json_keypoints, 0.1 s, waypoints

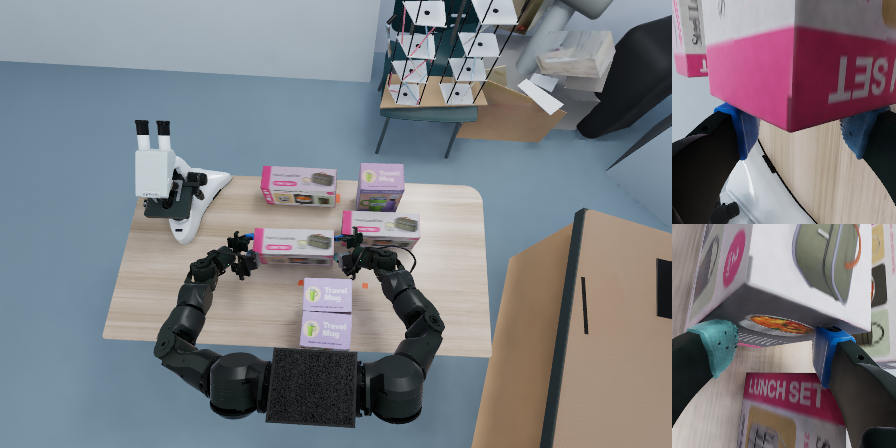R 369 -34 109, 44 73 -52, 77 0 64, 50. L 370 222 117, 73 -34 -59, -63 2 -78, 50. Camera 53 -35 1230, 33 0 -94, 2 -100 0
{"right": {"points": [316.7, -121.6, 171.5, 342.0, -33.4, 86.6, 396.1, -33.8, 131.3]}, "left": {"points": [282.9, 263.2, 188.1, 348.1, 222.7, 89.3, 392.3, 221.4, 144.2]}}

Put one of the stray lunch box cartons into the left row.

{"right": {"points": [337.8, -72.7, 192.9, 375.2, -1.7, 97.2, 428.4, -3.2, 142.1]}, "left": {"points": [322.5, 262.9, 191.5, 390.9, 227.5, 92.9, 434.2, 226.7, 148.4]}}
